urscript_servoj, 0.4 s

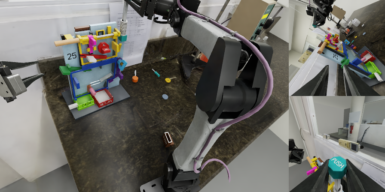R joints -17 101 89 14 -74 2, 469 -209 423, 55 83 1, 83 -55 0, 30. L joints 0 91 45 43 71 60, 367 71 267, 32 -95 -2, -53 -16 -83, 28. Camera -34 6 597, 54 -41 -74, -41 -89 20
servoj([-0.3045, 1.7569, 1.5568, 0.2375, -1.2913, 0.0333]) # right
rq_move(171) # right
servoj([-0.0039, 1.5945, 0.7785, 0.7469, 1.2386, 1.0505]) # left
rq_move(175) # left

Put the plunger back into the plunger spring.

servoj([-0.3062, 1.7628, 1.4746, 0.3242, -1.2931, 0.0221]) # right
rq_move(255) # right
rq_move(176) # left
